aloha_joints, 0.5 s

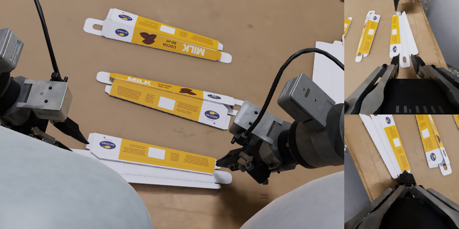R joints 16 54 -96 103 75 -22 12, 366 -8 29, 17 43 -88, 92 -39 -1, 0. L joints 10 -27 60 -82 -28 -15 47, 351 205 38, -4 -68 -73, -99 10 -3, 30. Camera -50 191 844, 51 -12 -85, 7 -98 18
[0.181, -0.468, 1.055, -1.432, -0.488, -0.270, 0.815, 0.32, 0.286, 0.949, -1.669, 1.792, 1.311, -0.392, 0.202, 0.00]

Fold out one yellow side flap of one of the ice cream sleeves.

[0.238, -0.357, 1.061, -1.638, -0.349, -0.225, 0.551, 0.32, 0.275, 1.020, -1.635, 1.820, 1.354, -0.430, 0.274, 0.00]
